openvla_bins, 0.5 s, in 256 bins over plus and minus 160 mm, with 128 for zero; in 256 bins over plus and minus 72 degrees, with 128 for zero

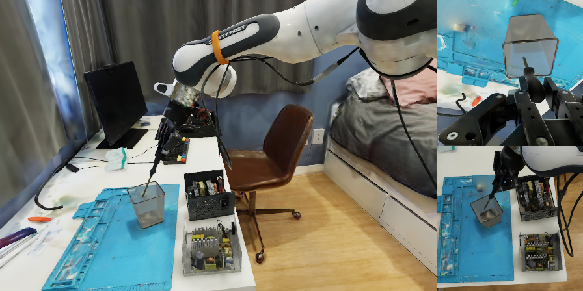R -176 28 747, -40 90 16, 44 34 -83, 21. Camera 535, -2 -92 -40

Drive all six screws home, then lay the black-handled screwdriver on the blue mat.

158 98 97 138 118 109 1
